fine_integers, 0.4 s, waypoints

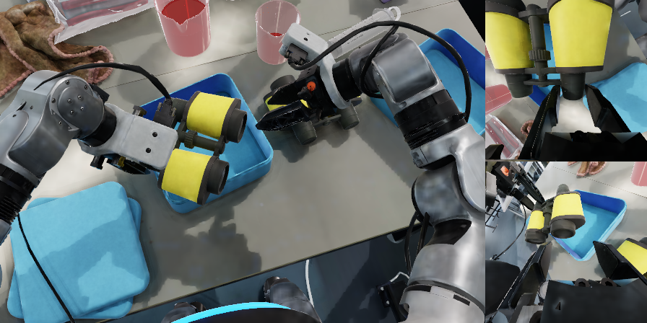R 351 -109 150, 11 79 -60, 73 -47 -49, 61. L 331 68 131, -5 -34 -94, -83 54 -15, 34. Camera 87 -9 667, 36 -8 -93, -23 -97 0
35057,-10914,14975,-21069,-8579,-5702,6078,33056,6811,13061,13545,-25651,4186,3352

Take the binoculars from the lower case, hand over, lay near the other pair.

34705,-6570,12893,-20936,-9052,-5853,6146,32954,6836,12830,13605,-25513,4139,0
